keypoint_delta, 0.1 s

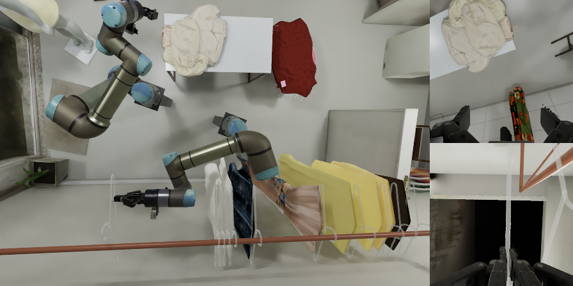R -321 926 -360, -100 1 2, -1 -100 0, 6. L -213 1125 475, 20 86 47, -93 1 38, 88. Camera 1910, 9 99 -14, 100 -9 0

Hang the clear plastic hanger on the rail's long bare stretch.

R503488477499494496499505496
